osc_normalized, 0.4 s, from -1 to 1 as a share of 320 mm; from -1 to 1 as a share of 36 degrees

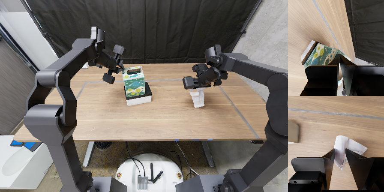R 456 -247 136, 46 7 -89, 14 -99 -1, 24. L 525 155 218, 57 -41 -71, 57 -42 71, 0. Camera 5 41 545, 69 0 -73, -2 -100 -1

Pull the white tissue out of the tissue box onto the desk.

[0.008, 0.006, -0.011, 0.000, 0.000, 0.001, 1.00, 0.000, 0.000, 0.013, -0.011, -0.024, 0.005, 1.00]
